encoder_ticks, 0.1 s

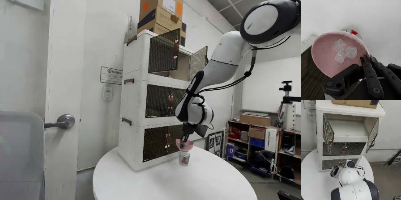R joints 17 39 -18 -117 37 170 -56, 644 -57 141, 31 -6 -95, -39 90 -18, 6. Camera 148 564 442, 82 -57 -2, -57 -82 7
2237,2493,1847,714,2474,3985,1411,6

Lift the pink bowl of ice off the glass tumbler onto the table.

2242,2486,1841,707,2466,3977,1420,0
